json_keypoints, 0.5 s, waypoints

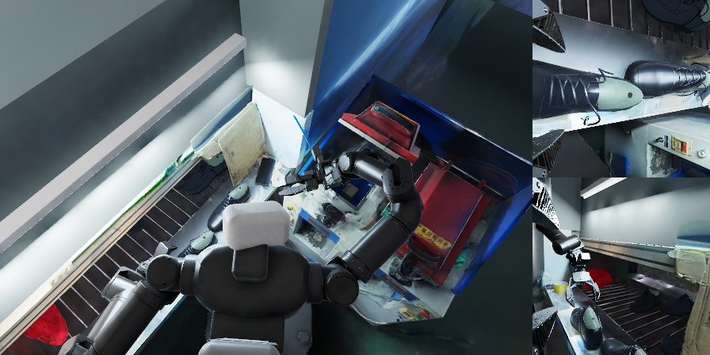R 360 -50 302, -26 94 -20, 13 -17 -98, 92. L 156 322 38, 52 -38 -77, -60 -80 0, 92. Camera -130 -47 1351, 46 3 -89, 6 -100 0
{"right": {"points": [390.8, -163.3, 326.4, 352.1, -40.4, 357.4, 367.0, -59.4, 247.6]}, "left": {"points": [93.7, 367.8, 129.8, 122.3, 276.8, 37.8, 189.4, 367.1, 38.1]}}

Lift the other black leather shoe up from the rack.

{"right": {"points": [391.8, -163.4, 326.9, 353.0, -40.5, 357.9, 368.0, -59.5, 248.1]}, "left": {"points": [111.0, 351.4, 75.7, 139.3, 259.9, -15.9, 206.5, 350.0, -16.1]}}
